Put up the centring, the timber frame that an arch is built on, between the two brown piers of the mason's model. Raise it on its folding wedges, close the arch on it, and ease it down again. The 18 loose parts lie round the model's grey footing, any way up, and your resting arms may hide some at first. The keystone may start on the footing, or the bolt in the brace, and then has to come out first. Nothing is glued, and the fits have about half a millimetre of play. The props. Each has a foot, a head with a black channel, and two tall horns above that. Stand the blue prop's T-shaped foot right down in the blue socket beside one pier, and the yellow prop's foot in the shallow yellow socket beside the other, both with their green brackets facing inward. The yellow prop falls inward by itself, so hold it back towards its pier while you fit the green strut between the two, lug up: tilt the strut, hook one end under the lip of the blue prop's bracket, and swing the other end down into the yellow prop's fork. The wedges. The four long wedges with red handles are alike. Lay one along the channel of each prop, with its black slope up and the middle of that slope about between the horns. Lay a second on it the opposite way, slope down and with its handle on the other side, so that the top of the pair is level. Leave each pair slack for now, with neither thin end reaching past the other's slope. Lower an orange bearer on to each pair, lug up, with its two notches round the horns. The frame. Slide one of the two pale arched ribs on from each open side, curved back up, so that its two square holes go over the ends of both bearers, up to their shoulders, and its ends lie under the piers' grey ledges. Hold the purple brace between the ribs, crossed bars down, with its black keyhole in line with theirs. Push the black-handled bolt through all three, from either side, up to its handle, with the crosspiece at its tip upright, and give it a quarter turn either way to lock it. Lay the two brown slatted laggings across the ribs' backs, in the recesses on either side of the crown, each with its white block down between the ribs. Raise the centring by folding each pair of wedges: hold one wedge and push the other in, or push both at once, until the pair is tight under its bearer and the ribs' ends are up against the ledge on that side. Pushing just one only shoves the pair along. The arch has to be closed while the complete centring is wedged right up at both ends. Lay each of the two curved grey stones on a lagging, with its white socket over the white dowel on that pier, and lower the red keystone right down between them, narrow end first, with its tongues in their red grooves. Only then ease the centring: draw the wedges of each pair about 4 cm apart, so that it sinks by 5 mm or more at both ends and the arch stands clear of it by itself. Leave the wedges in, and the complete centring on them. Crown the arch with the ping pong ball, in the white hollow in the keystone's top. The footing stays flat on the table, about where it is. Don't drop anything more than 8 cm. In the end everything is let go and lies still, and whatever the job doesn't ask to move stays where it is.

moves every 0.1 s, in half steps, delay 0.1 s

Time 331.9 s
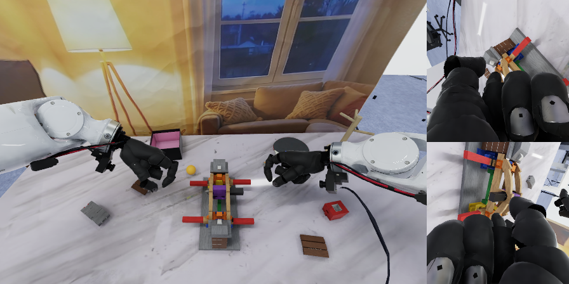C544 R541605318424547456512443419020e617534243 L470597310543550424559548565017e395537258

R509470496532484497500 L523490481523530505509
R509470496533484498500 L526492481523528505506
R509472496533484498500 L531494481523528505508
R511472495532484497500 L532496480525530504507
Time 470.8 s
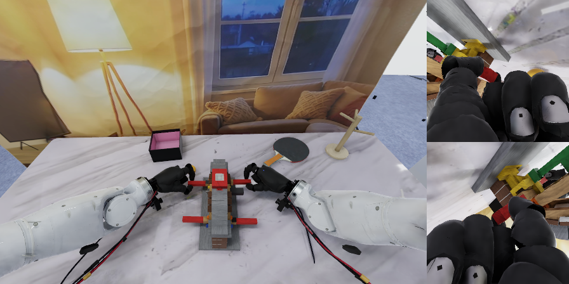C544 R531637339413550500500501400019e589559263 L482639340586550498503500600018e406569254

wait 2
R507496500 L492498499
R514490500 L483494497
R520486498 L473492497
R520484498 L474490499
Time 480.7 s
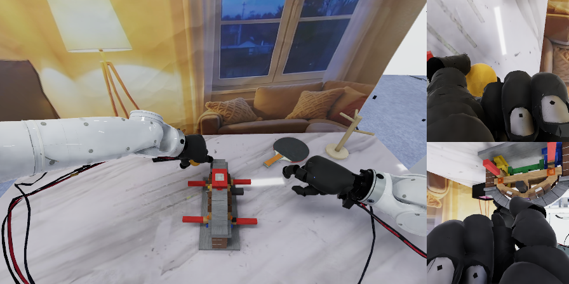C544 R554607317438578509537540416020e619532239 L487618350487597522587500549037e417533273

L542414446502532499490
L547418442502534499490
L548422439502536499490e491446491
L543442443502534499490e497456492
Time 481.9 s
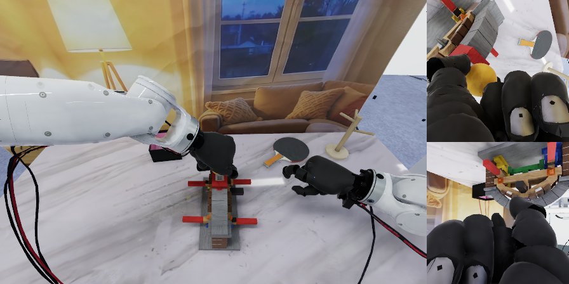C544 R554607317438578509537540416020e619532239 L506597325500596526600499501037e414519271

L502510496
L502514496
L502516496
L502516496
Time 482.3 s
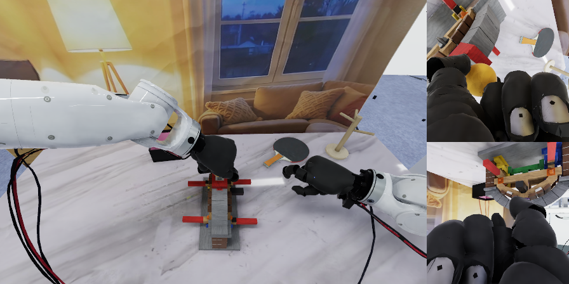C544 R554607317438578509537540416020e619532239 L506599324501596527600499500037e415520271

L502510499500502500490
L500504500
hold
hold
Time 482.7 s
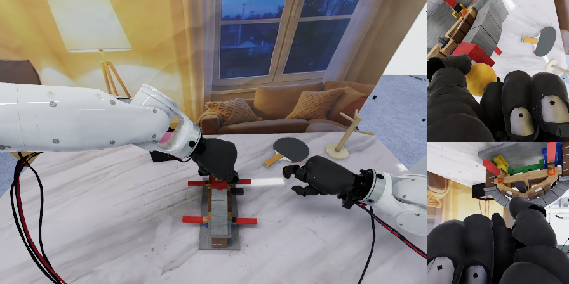C544 R554607317438578509537540416020e619532239 L506600324501596527600499499037e415520271

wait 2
L500500500500502500490
L500504500
L500508500
L500512500
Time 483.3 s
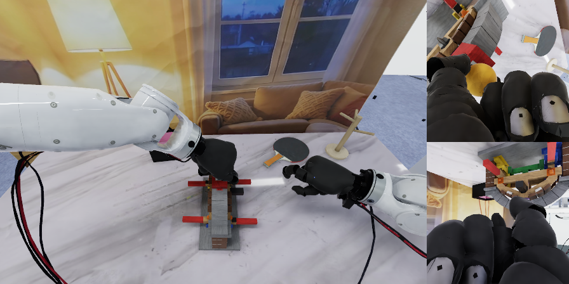C544 R554607317438578509537540416020e619532239 L506601324501596527600499498037e415521271

L500510500
L500506500
hold
hold
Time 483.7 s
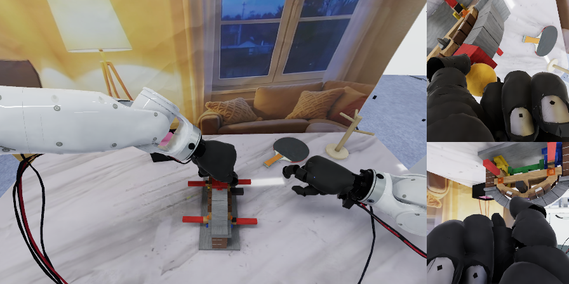C544 R554607317438578509537540416020e619532239 L506602324501596527600499498037e416521272

hold
L500500500
hold
hold
hold
L500500500500500500514
L500500500500500500505
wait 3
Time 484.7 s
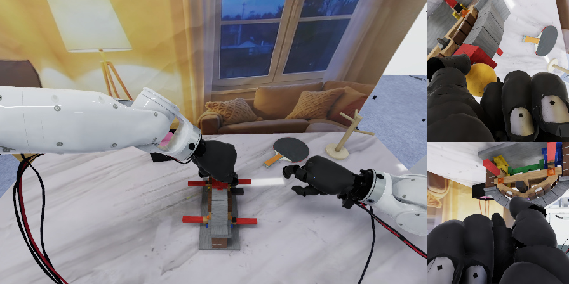C544 R554607317438578509537540416020e619532239 L506602324501596527600499498037e416521272

hold
L500500500500500500510
L500500500500500500510
L500500500500500500505
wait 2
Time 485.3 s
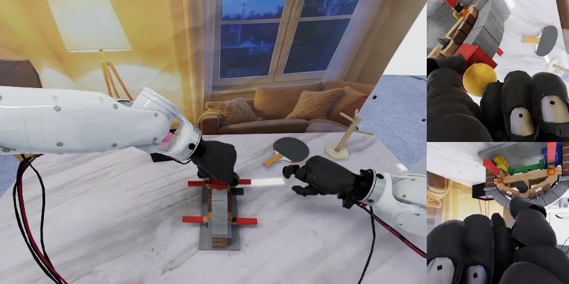C544 R554607317438578509537540416020e619532239 L506602324501596527600499498045e415521272

hold
L499490498
L498482497
L499468496
L502462496
L505450494
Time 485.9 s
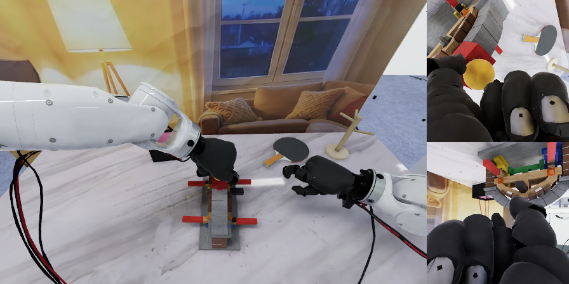C544 R554607317438578509537540416020e619532239 L506599323501596526600500498045e415519271

L504442492
L505434494
L507430493
L505456497
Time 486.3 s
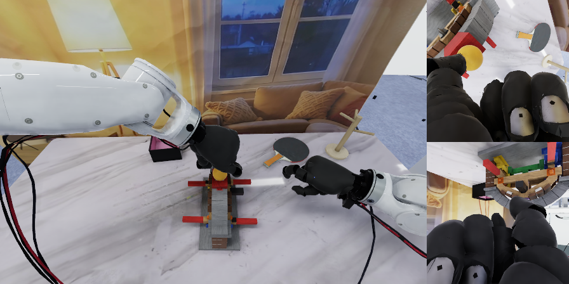C544 R554607317438578509537540416020e619532239 L507586321501597526600500498045e413514269

L502482499
hold
hold
hold
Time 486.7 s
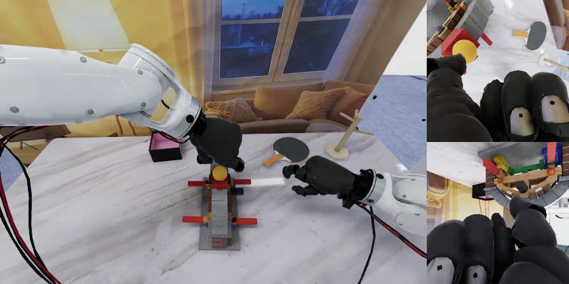C544 R554607317438578509537540416020e619532239 L507584321501596527600499498045e413513268

hold
hold
hold
hold
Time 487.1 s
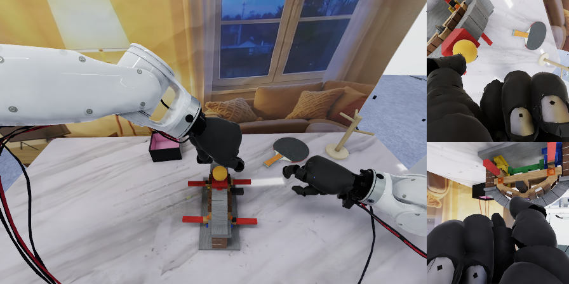C544 R554607317438578509537540416020e619532239 L507584321501596527600499498045e413512268

hold
hold
hold
hold
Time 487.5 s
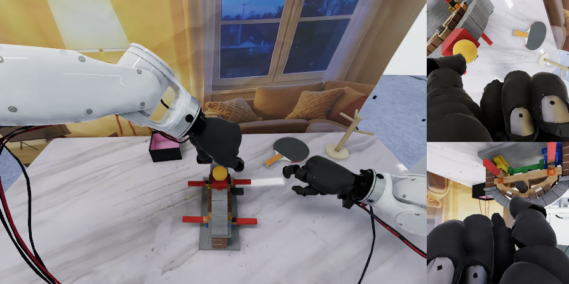C544 R554607317438578509537540416020e619532239 L507584321501596527600499498045e413512268

hold
hold
hold
hold
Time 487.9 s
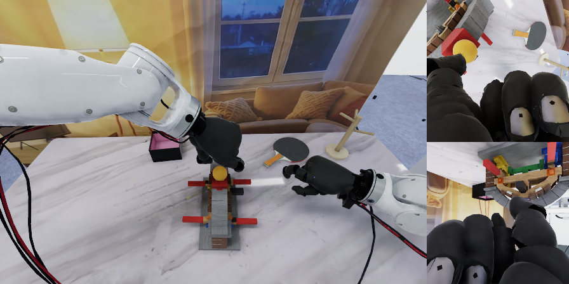C544 R554607317438578509537540416020e619532239 L507584321501596527600499498045e413512268

done
